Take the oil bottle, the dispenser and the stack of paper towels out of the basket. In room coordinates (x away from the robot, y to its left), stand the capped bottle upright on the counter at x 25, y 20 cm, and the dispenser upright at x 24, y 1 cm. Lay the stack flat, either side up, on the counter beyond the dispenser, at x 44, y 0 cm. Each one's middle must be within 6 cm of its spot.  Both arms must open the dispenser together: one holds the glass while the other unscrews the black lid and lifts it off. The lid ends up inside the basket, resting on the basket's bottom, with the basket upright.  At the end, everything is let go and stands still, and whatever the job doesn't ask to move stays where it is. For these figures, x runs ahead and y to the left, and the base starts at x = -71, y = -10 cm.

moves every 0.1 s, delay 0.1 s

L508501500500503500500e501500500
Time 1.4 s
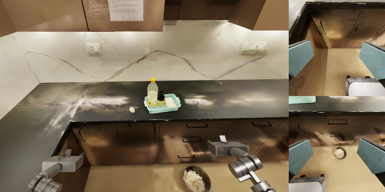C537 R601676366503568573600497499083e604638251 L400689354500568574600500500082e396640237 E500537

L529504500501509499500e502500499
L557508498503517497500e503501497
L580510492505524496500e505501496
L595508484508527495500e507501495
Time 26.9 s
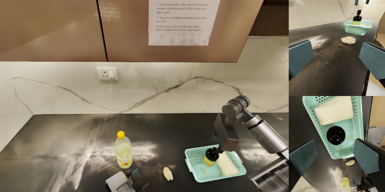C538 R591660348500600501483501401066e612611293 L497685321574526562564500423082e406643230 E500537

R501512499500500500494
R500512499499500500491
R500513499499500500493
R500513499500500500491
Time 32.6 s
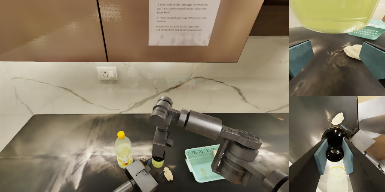C538 R516653338500600500475500403025e569587304 L517690338575526561563500422082e424638256 E500537

hold
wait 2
R500506500
R500512500
R500513499
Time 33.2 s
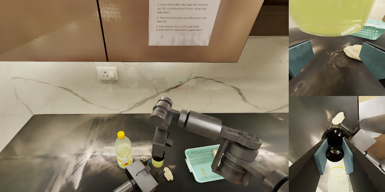C538 R516654338500600500475500403025e569588304 L517690338575526561563500422082e424638256 E500537

R500513499
R500514499
R500514500
R501513500
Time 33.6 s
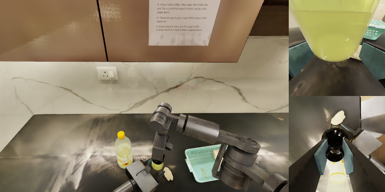C538 R517660338500600500474500403025e568591302 L517690338575526561563500422082e424638256 E500537

R501513499
R500514499
R500514500
R500513500
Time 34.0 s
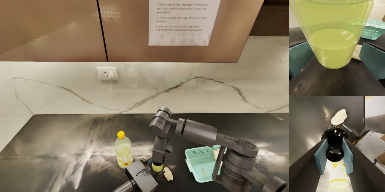C538 R517666338500600500474500403025e568593301 L517690338575526561563500422082e424638256 E500537

R500512499 L500499501500500501494
R500512499 L500500500500500501494
R500509499 L500500500500500500491e496500505
R500506499 L500500500500500500493e495500506
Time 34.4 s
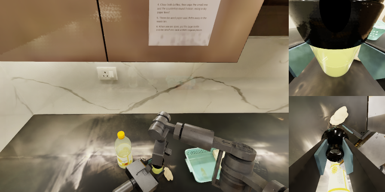C538 R517671338500600500474500403025e566595300 L517690338575526561563500422076e424638256 E500537

R500503500 L500500500501500500460
L501499500501501501460
L501500499501501501460
L500500500501500501460
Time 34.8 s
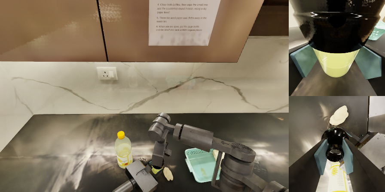C538 R517672338500600500474500403025e566596299 L517690338575526561563499423060e423637257 E500537

L501500500501501501460
R500499500500491500490
R500497500500483500490
R500497500500481499490
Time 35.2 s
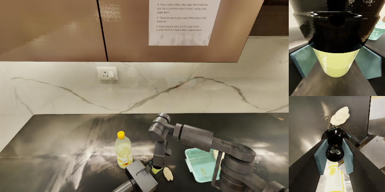C538 R517672338500600500483500401025e566595299 L517690338575526561563499422060e422637257 E500537

R500497500500481500490
R500498501500466500490
R500499501500451500490
R500499500500449500490
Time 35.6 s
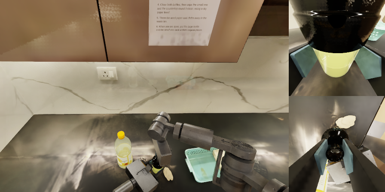C538 R517671338501600500530499405025e566594300 L517689338575525561563500422060e423637258 E500537

R501499500501449500490
R500499501501449500490
R500500501500449500490
R501499500500450500490
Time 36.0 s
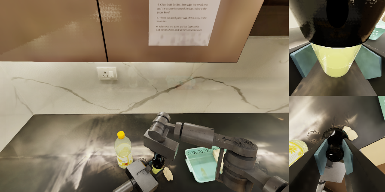C538 R517671338501600500591499458025e567592301 L517690338575526561563500422060e423637258 E500537

R501499500500450500490
R500500501500449500490
R500499501500449500490
R500496500500473500490e500502499
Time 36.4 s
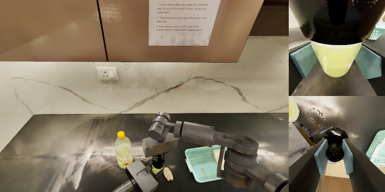C538 R517670338500600500593499538025e568591302 L517690338575526561563500422060e423637258 E500537

R500493500500497500490e500504498
R499493499
R500494500
R500495500
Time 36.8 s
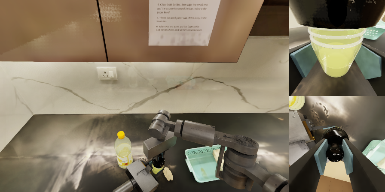C538 R517668338500600500587500550025e568591302 L517690338575526560563500422060e423637258 E500537

R500495500
R500495500
R500496500
R500496500
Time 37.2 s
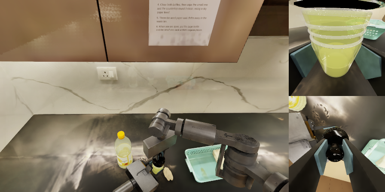C538 R517666338501600500587499550025e568590303 L517690338575526560563500422060e423637258 E500537

R500497500e499505498
R500498500e498506497 Le496500504
R499498498 Le496500504
R500497500
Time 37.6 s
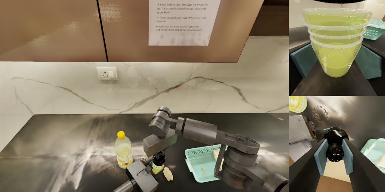C538 R517664339501600501587499549025e568591302 L517690338575526560563500422060e422637258 E500537

R500497500
R500497500
R500498500
R500498500
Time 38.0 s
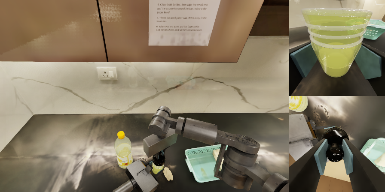C538 R517664338501600500587499550025e568591303 L517690338575526560563500422060e422637259 E500537

R500497500
R500497500
R500497501
R500497500e497504498
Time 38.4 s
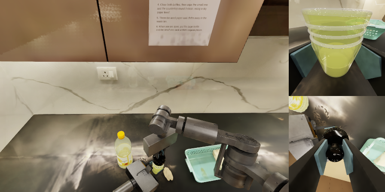C538 R517662338501600501587499550025e568590303 L517690338575526560563500422060e422637259 E500537

Re498505497
R498500499
hold
hold
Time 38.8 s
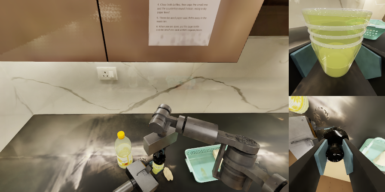C538 R517661339501600501587499549025e568591302 L517690338575526560563500422060e422637259 E500537

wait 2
R505501502e505501501
R518505506e517504504
R534508511500503500490e532507507
R549511514500505500490e546509507
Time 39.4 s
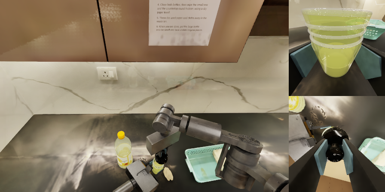C538 R522663340501600501587499549025e574592303 L517690338575526560563500422060e422637259 E500537

R562513513500505501490e557510505
R570512509500505500490e564510500
R574511504500505499490e565507495
R573510499500505500490e565505490
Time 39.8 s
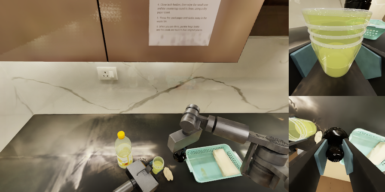C538 R549667345500600501590500543025e597596304 L517690338575526560563500422060e422637259 E500537

R568507494500505499490e559502486
R558504491500504499490e549500485
R543502491500503499490e537499487
R526501494e521499491
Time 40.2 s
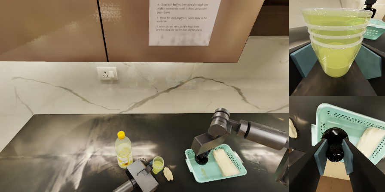C538 R576670342501600501593499538025e620597299 L517690338575526560563500422060e422637259 E500537

R510501498e508499497
hold
hold
hold
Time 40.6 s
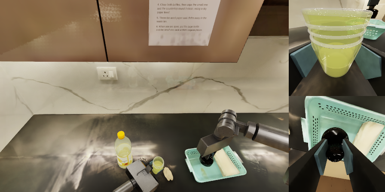C538 R580670341501600501593499537025e625596297 L517690338575526560563500422060e422637259 E500537

hold
R497505499 L500500500500500500514
R495510497 L500500500500500500509
R495512496 L500500500500500500516
R496512497e494514494 L500500500500500500509
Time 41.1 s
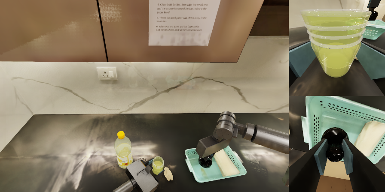C538 R578673340501600500593499537025e624598297 L517690338575526560563500422074e422637258 E500537

R497512497e494515493 L498497498
R497513497 L495494496
R499514498 L494494496
R499514499 L494494496
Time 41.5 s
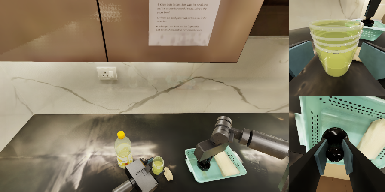C538 R577678339501600500593499536025e622602295 L516688337576526560562501422080e421638255 E500537

R500513500 L495494496
R500513500 L495494496
R500513499 L495493496
R500512499 L495493495
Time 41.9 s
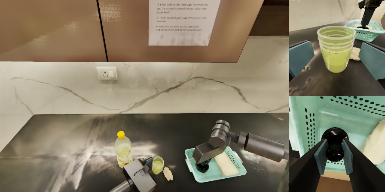C538 R577684339501600500593499536025e621605294 L514685336576526560562501422080e420640250 E500537

R500510500 L495494496
R500508500 L495494496
R500504500500500500522 L495493496
R500500500500500500522 L495494496
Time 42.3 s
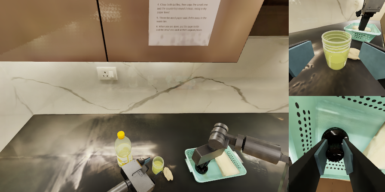C538 R577688339501600500593499536028e620606294 L512682334576526560562501422080e419641244 E500537

R500494500500500500518 L495494496
R500488500 L495493495
R500487500500500500506 L495493496
R500487500500500500505 L495494496
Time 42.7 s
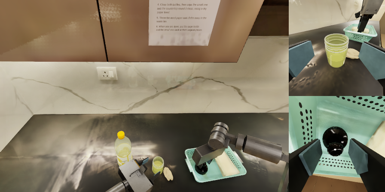C538 R577686339501600500593499537050e620605294 L510679332576526560562501422080e419641239 E500537

R500486500500500500514 L495493496
R500486501500500501513 L495493496
R500487501500500501516e501501499 L495494496
R500487501500500500513e499502499 L495494495
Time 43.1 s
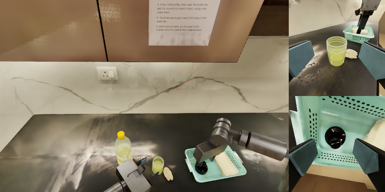C538 R578679339501600500593499537070e621603295 L508676330576525560562501422080e419641235 E500537

R498493500 L497496497
R499498500
hold
hold
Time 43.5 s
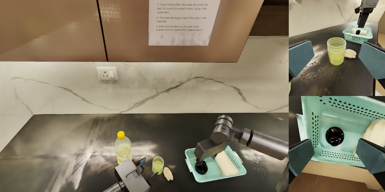C538 R577677339501600500593499537078e622604294 L507674329575525560562501422080e419641233 E500537

hold
R505501504502502499500e504499499
R517503513508505498500e513498495
R531504522513507497500e525495490
R542503526517509497500e534491486
R548501524520510498500e541488481
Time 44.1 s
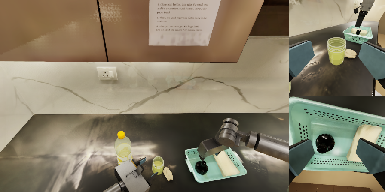C538 R586677346504599515596492528078e629602291 L507674329575525560562501422080e419641233 E500537

R546500516519508500500e543486476
R541499506516505503500e542484473
R532499494513503505500e540483470
R523500484509502507500e534483471
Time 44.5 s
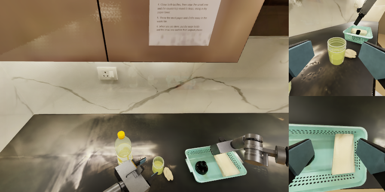C538 R603677352503591542598490515078e646596281 L507674329575525560562501422080e419641233 E500537

R515502478505500508500e528484473
R510501480503500506500e520488479
R506500487501500503500e511493487
R503501494e504497495
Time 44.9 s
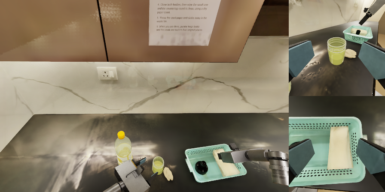C538 R609677345495587549599498514078e657590271 L507674329576525560562501422080e419641233 E500537

hold
hold
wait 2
R502505501
R505510503
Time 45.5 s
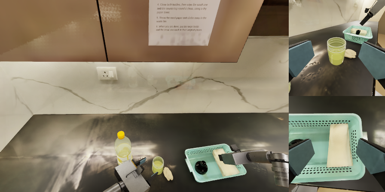C538 R609678344494587549599499514078e658590270 L507674329575525560562501422080e419641233 E500537

R506512502
R505512502
R504512501
R502513501
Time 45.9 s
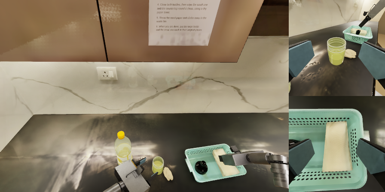C538 R611682345494587549599499514078e657591270 L507674329575525560562501422080e419641233 E500537

R502513501
R501513500
R500513499
R500513499
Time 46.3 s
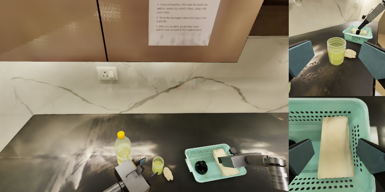C538 R612688345494587549599499514078e656594270 L507674329575525560562501422080e419641233 E500537

R500514499
R499512499
R499510500
R500505500500499500476
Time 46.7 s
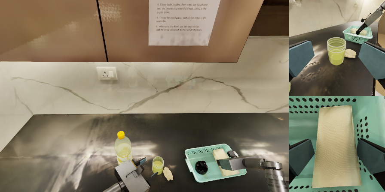C538 R612693345494587549599499514078e654597271 L507674329575525560562501422080e419641233 E500537

R500501499500499500476
R501500500500500500490
R500500500500500500493
R500500500500500500493
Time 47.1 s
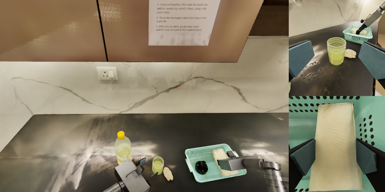C538 R611694345493587549599500515062e654597271 L507674329575525560562501422080e419641233 E500537

R500500500500500500493
R500494500
R500488500
R500486501
R500486501
R500486500
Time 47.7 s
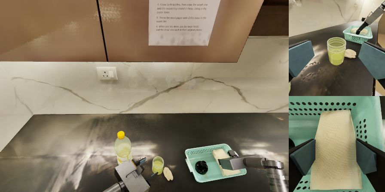C538 R611690345493587549599499515062e655595271 L507674329575525560562501422080e419641233 E500537

R500486501
R501486501
R501486501
R500486501
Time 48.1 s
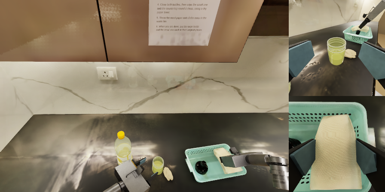C538 R611684345493587549599499515062e657592270 L507674329575525560562501422080e419641233 E500537

R500486500
R500486500e503499495
R500486501e503500495
R499487500
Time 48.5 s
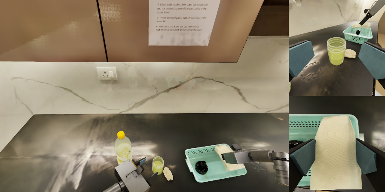C538 R612677346493587549599499515062e659590269 L507674329575525560562501422080e419641233 E500537

R500487500
R500486501
R500486501
R500486501
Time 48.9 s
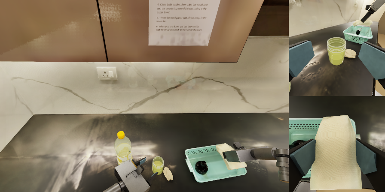C538 R611673345493587548599499515062e660588268 L507674329575525560562501422080e419641233 E500537

R500486500e502501495
R500492500e501504495
hold
hold
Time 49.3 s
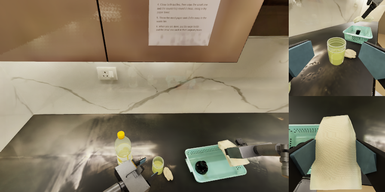C538 R612667346494587549599499515062e660587267 L507674329575525560562501422080e419641233 E500537

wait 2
R497500504e498501503
R490503513501498500490e492505510
R480505523501496500490e484511519
R469506532501494499490e475515528
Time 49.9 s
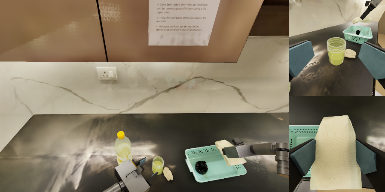C538 R609669348493587549599499517062e657589271 L507674329576525560562501422080e419641233 E500537

R457506540502493500490e466516535
R446505544503492500490e458517538
R436503544503491500490e450516538
R428500540502491501490e443513537
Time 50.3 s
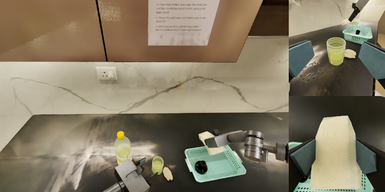C538 R590672366488586551596497528062e642596285 L507674329575525560562501422080e419641233 E500537

R423496535502491502490e439510533
R421494529502491502490e436507527
R422493521501491501490e436504521
R425491513501492501490e439500516
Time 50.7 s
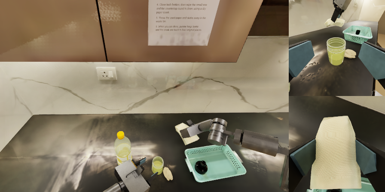C538 R557671381480584551591497540062e616600298 L507674329575526560562501422080e419641233 E500537

R433490507501493502490e446498510
R445492503500494501490e456497505
R459494500500496501490e466497503
R476495499e482498501
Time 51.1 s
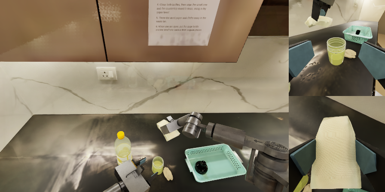C538 R531667384474583549587498549062e595599303 L507674329575526560562501422080e419641233 E500537

R492498499e494499500
hold
hold
hold
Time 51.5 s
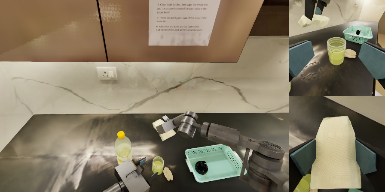C538 R527666384473583549586499550062e591599303 L507674329575526560562501422080e419641233 E500537

hold
R501503501e499500500
R502511503501503500490e497502499
R503520505503505500490e493504497
R504526506504506500490e491505496
R504530505504507500490e488507495
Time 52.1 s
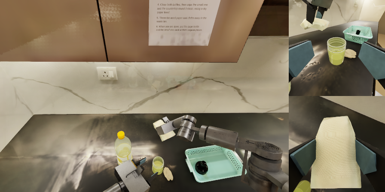C538 R528672386475581553589498545062e589600302 L507674329575526560562501422080e419641233 E500537

R502531503505505500490e487508494
R500530501505503501490e488509493
R499528499504501502490e489509493
R497524496503499502490e491509493
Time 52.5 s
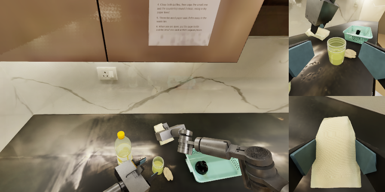C538 R528684387477576561592498538062e583603300 L507674329575526560562501422080e419641233 E500537

R496520495502499502490e492508493
R496515495501499502490e494506495
R498509496e498504497
R500503498e500502499
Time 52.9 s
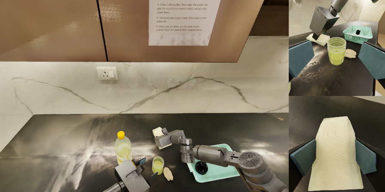C538 R527692386474574562592500539062e580606297 L507674329575526560562501422080e419641233 E500537

hold
hold
hold
hold
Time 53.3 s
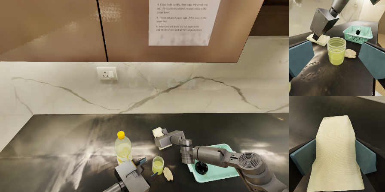C538 R527692386474574562592499539062e580607297 L507674329575526560562501422080e419641233 E500537

R500500500500499500521
R500500500500499500521
R500500500500500500510
hold
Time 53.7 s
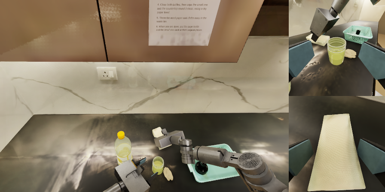C538 R526692385473574562592499540082e580607297 L507674329575526560562501422080e419641233 E500537

hold
hold
R501495498
R502490495
R504488494
